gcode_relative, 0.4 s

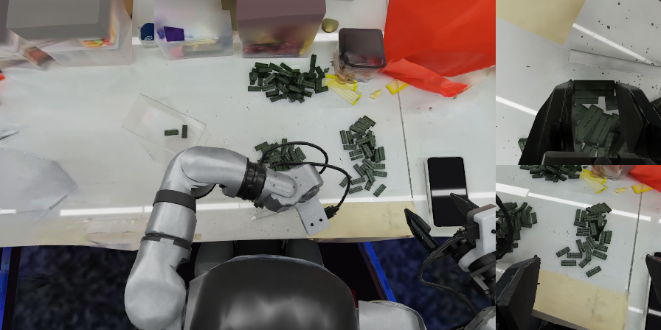R 168 -273 200, 73 34 -59, 40 -92 -3, 80. L 175 -63 21, -10 -5 -99, -53 85 1, 31. Camera 126 36 711, 17 2 -99, 9 -100 0

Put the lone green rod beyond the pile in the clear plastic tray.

T2 G91 G1 X-0.3 Y-1.4 Z35.1 A0.0 B0.0 C0.0 S0.0
